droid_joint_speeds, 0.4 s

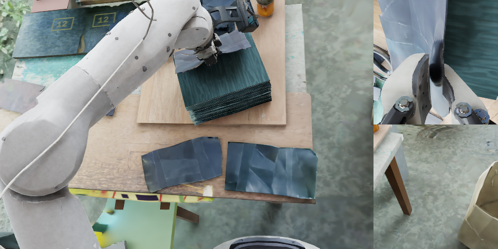R joints -78 -57 120 -131 -34 -8 77, 456 -336 292, 93 27 -24, 28 -96 1, 126. L joints 150 71 -140 -67 -14 -32 -56, 575 148 194, 28 -4 -96, -91 -34 -25, 8. Camera 149 1 867, 33 26 -91, 8 -97 -25

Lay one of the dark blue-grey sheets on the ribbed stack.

[0.00, 0.00, 0.00, 0.00, 0.00, 0.00, 0.00, 0.00, -0.02, -0.05, 0.00, -0.18, -0.05, 0.08, -0.01, 1.00]
